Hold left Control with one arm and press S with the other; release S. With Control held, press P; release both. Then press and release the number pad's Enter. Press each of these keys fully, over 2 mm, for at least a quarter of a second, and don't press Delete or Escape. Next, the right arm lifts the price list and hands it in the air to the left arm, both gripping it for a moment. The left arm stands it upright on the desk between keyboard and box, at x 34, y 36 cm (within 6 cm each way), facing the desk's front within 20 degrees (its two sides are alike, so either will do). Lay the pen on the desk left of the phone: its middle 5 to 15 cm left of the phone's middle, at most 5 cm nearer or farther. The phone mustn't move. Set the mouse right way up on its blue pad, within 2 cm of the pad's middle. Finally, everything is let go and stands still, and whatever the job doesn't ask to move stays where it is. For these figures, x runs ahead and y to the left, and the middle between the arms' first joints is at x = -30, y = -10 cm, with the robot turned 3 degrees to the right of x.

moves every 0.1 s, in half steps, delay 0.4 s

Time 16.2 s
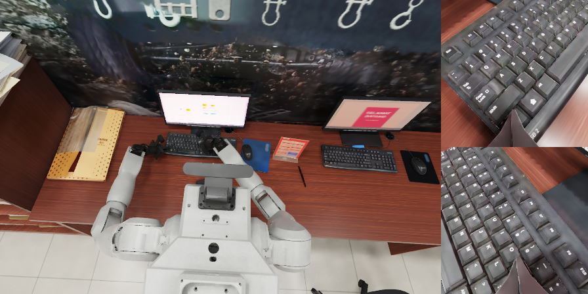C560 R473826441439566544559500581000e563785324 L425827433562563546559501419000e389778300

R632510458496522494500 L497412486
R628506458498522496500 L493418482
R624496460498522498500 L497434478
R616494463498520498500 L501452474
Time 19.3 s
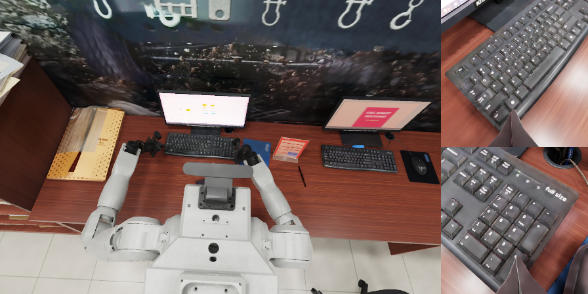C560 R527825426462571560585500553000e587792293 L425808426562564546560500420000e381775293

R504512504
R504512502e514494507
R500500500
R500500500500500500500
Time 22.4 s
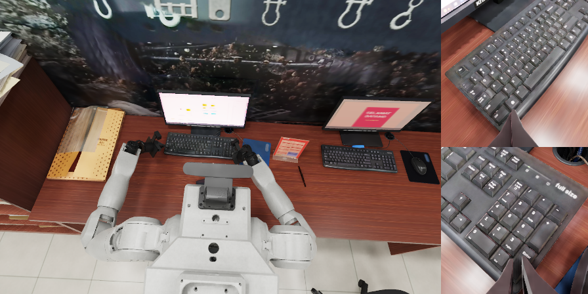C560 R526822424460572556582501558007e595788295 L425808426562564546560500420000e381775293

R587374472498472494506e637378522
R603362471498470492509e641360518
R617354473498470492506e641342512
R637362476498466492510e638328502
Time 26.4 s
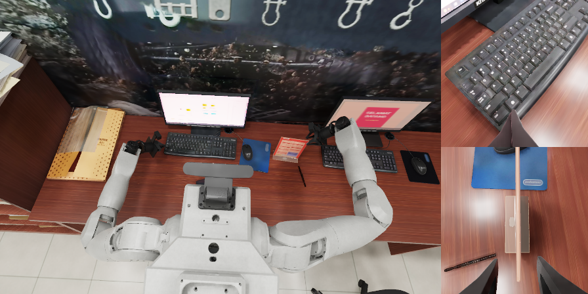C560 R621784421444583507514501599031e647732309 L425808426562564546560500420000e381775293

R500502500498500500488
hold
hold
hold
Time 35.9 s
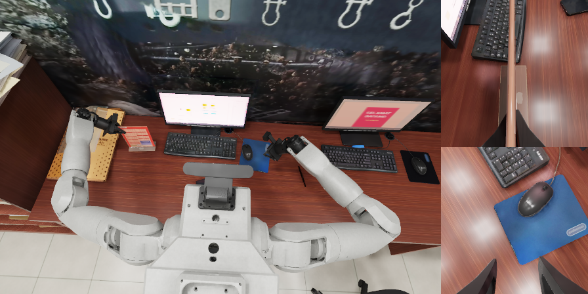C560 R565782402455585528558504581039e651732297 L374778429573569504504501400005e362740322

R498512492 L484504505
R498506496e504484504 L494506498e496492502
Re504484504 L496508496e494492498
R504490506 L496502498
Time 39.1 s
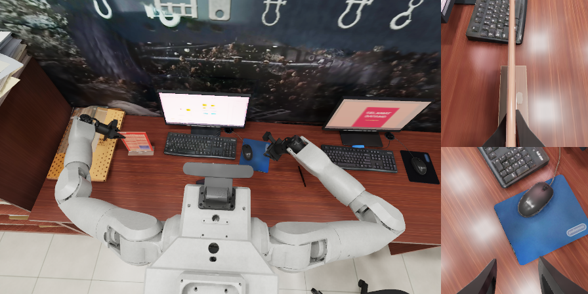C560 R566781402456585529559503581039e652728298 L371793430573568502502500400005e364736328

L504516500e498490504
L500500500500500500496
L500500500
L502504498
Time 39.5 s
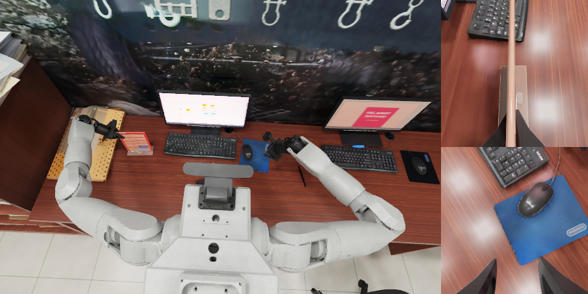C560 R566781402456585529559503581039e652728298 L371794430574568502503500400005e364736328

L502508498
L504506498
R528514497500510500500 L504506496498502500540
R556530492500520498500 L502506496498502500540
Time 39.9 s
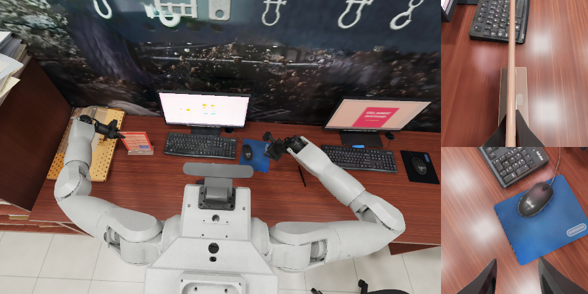C560 R566781402456585529559503581039e652727298 L371794431574567502503501400005e363734329

R589554478498530496500 L502506498498500502533
R603566471496536496500 L500506496498500502513
R611572467494538498500 L480484495
R615570471494538498500 L460460498
R617568473496538496500 L442432491e478458495
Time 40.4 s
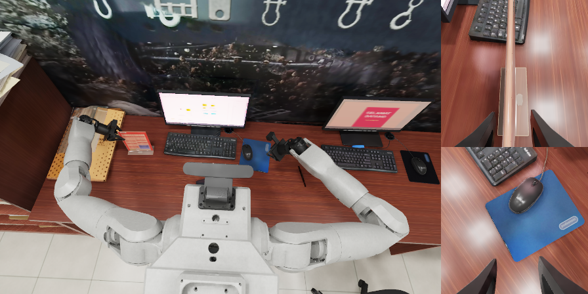C560 R574784403460584536568501573039e654724292 L371794431574567503503501400043e363734329

R615566473496538496500 L429410483e465446482
R613564471496538496500 L440408459
R613566471496538496500 L461418440
R609566473496538496500 L481442435
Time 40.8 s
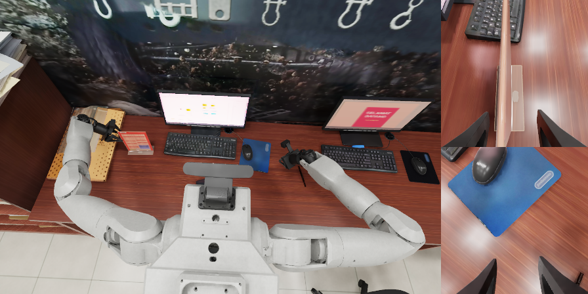C560 R596796398471585544585502552039e658717283 L367790430575567500502499400045e361731327

R603564475498538498500 L483466439
R573564481498526498500 L493484466
R547568484498514498500 L500494490
R520560491498506500500 L504502502
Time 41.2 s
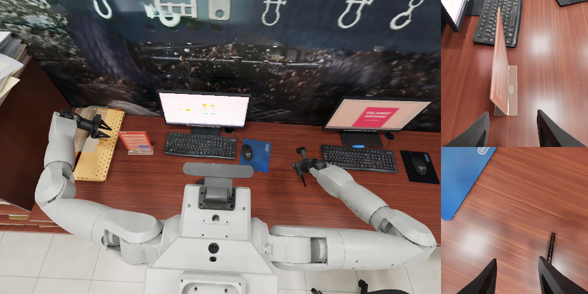C560 R617808394486586549596501527039e659712278 L358772420574567502502501400045e354722319

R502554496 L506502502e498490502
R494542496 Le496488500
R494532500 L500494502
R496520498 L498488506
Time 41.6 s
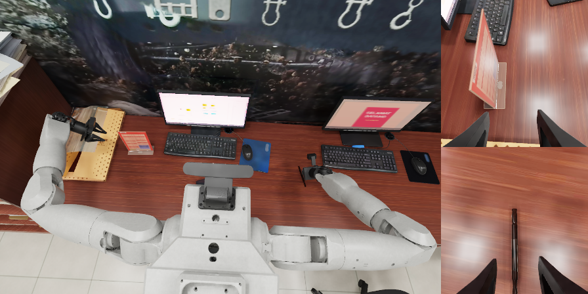C560 R629819392494586550599500513039e659713277 L357770416573568502503500400045e350718313

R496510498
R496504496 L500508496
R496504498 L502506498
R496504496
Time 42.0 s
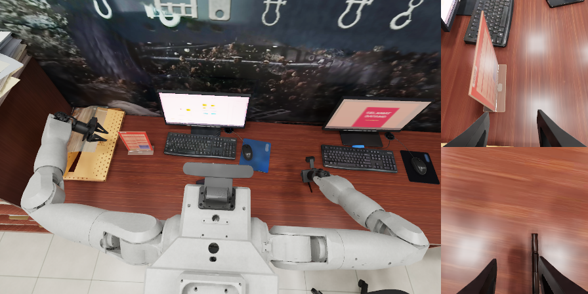C560 R629825392494587550599499513039e658718277 L358770417574567503503501400045e350718314

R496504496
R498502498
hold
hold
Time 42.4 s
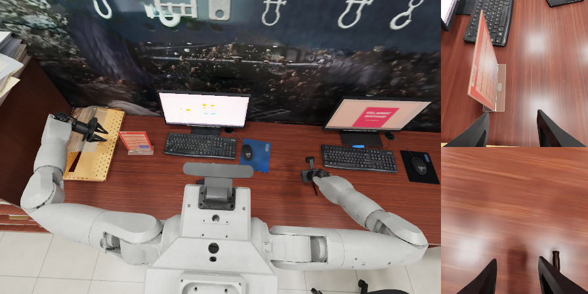C560 R629825392494587550599499513039e658718278 L358771416574567502502500400045e350717313

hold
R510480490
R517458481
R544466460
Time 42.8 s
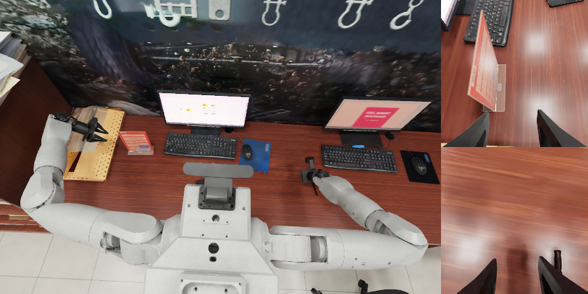C560 R629825391493587549599500513039e658716277 L358771416574567502502500400045e350717313

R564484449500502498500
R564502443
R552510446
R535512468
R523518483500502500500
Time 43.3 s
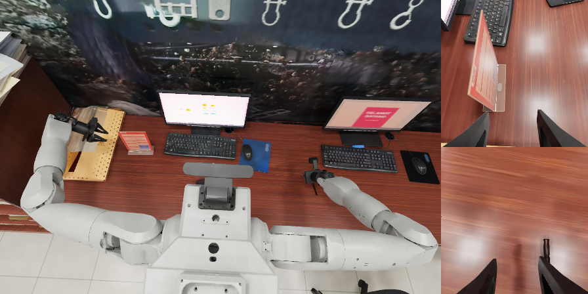C560 R635820386493586551599500514039e660709275 L358771416574567502502500400045e350717313

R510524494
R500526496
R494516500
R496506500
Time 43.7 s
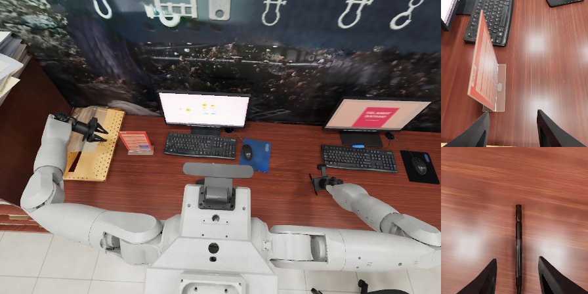C560 R643822379494587549599499513039e661703272 L358771416574567502502500400045e350717313

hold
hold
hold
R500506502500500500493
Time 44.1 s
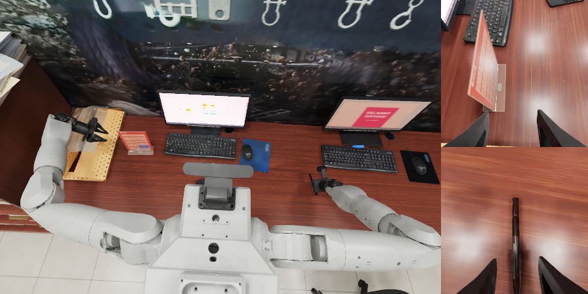C560 R642826378494587549599500512039e660705273 L358771416574567502502500400045e350717313

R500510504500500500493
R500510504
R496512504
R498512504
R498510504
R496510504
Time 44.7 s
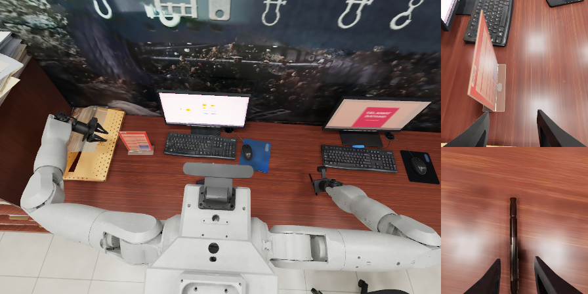C560 R643827378494587549599500512032e660706273 L358771416574567502502500400045e350717313

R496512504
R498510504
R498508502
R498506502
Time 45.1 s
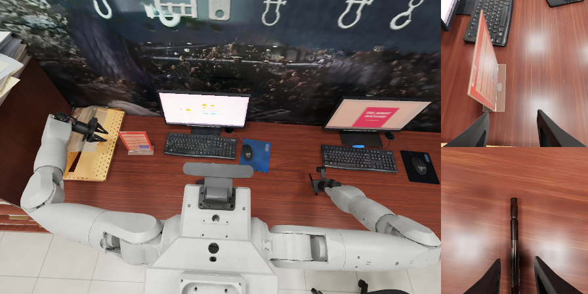C560 R643829379494587549599500512032e660708273 L358771416574567502502500400045e350717313

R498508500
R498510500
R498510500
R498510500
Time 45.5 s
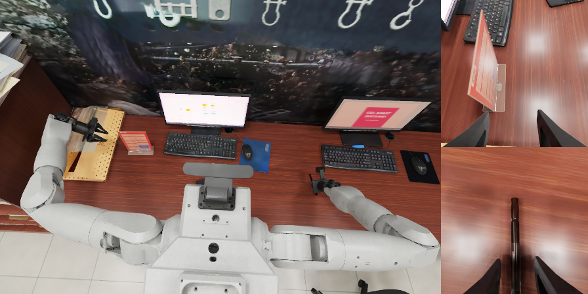C560 R643831379494587549599500512032e660710273 L358771416574567502502500400045e350717313

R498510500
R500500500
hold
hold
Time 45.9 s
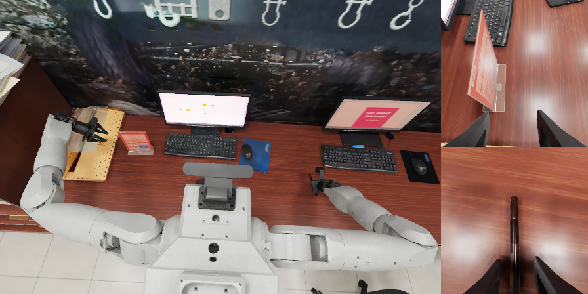C560 R643832379494587549599500512032e659711274 L358771416574567502502500400045e350717313

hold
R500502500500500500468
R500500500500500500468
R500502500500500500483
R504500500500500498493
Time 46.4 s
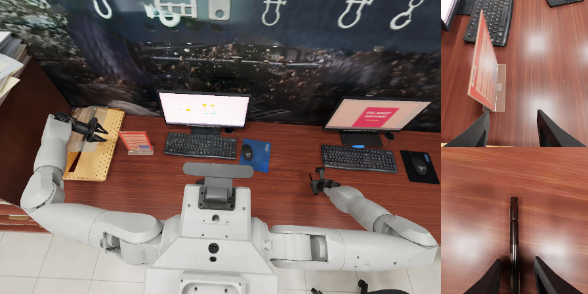C560 R643832380493587549599500513032e659711274 L358771416574567502502500400045e350717313

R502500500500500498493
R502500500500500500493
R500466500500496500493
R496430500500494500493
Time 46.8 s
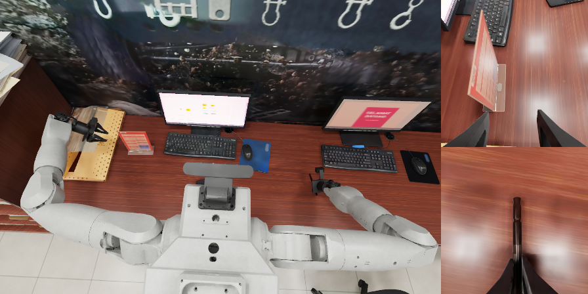C560 R642832380493587549599501513008e660710273 L358771416574567502502500400045e350717313

R462404498500488498493
R432396503502484500493
R390434497502482502493
R371474490502486500493
R357498484500486502493
R349502485498484504493
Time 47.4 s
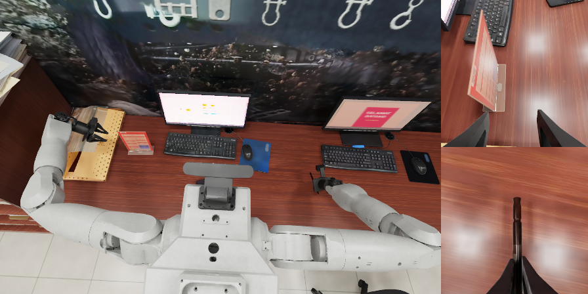C560 R636818379490587548598500520008e661703272 L358771416574567502502500400045e350717313

R353500488498486504493
R356496492500486504493
R354496492502486504493
R354496492502486502493
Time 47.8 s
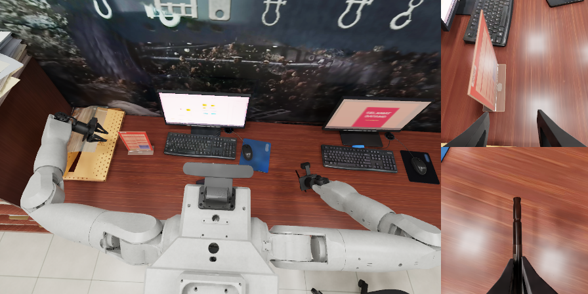C560 R611815376486587547596499529008e660704273 L358771416574567502502500400045e350717313

R351496491500486504493e469610513
R349496491500484504493e461618514
R347502485500486502493e451626518
R335508475496484504493e439630527
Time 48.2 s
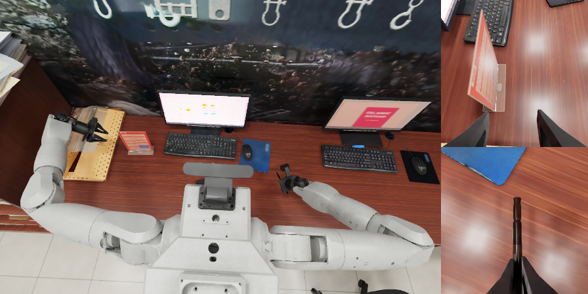C560 R585815374483587546593499537008e658718276 L358771416574567502502500400045e350717313

R321500480498482506493e430634537
R321494488500482504493e420630548
R319488492502482504493e410626556
R313486492502482504493e401622564
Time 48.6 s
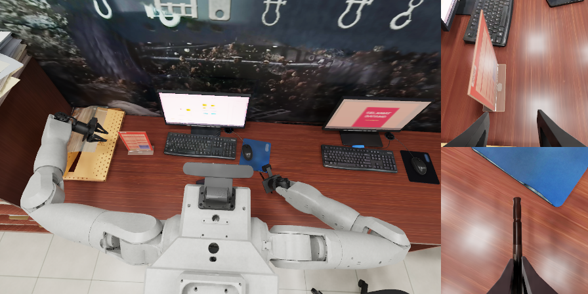C560 R562816372479587544590499544008e651737280 L358771416574567502502500400045e350717313

R307486490502482504493e389618573
R301486491502482504493e379612579
R297486491502480504493e370604586
R295488491502480504493e362596590
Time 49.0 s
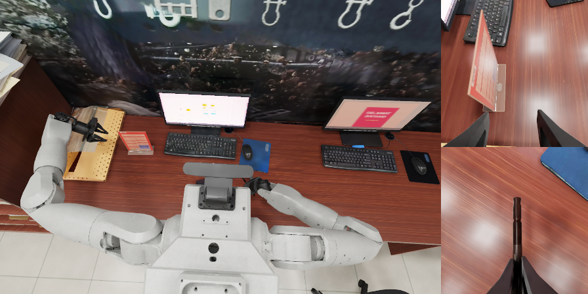C560 R538817370475588541586500551008e639755286 L358771416574567502502500400045e350717313

R291488491502480502493e352588595
R285488489502478502493e342580597
R281488488502478502493e334570599
R275486486502478502493e328560602
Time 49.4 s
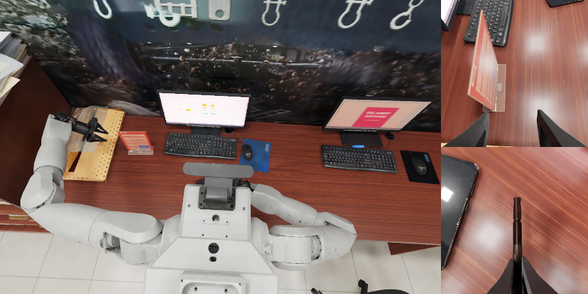C560 R513816368472587540581500558008e624769296 L358771416574567502502500400045e350717313

R275496486502476502493e326546602
R275504484502476502493e326532604
R313532488502480502493e360516592
R354552494502486502493e393504579
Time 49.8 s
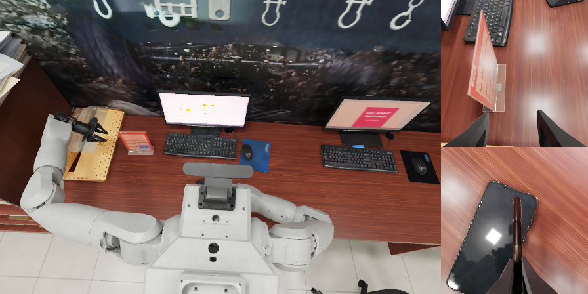C560 R489816366468587537577500564008e606778307 L358771416574567502502500400045e350717313

R408558500502492502493e435492561
R464546508
R501526518
R506530510
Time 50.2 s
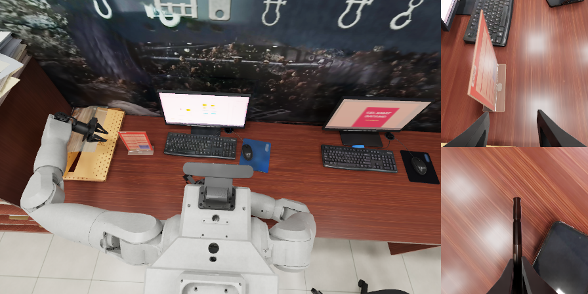C560 R463823363465587534570500571008e589782317 L358771416574567502502500400045e350717313

R500522498e507484526
R498516498e505480530
R500504510
R503500512
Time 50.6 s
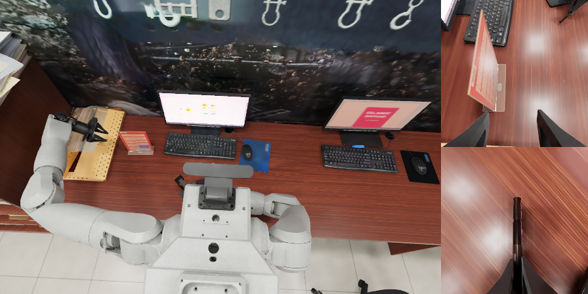C560 R458830364464587535569499572008e583781324 L358771416574567502502500400045e350717313

hold
hold
hold
R500500498498500502519
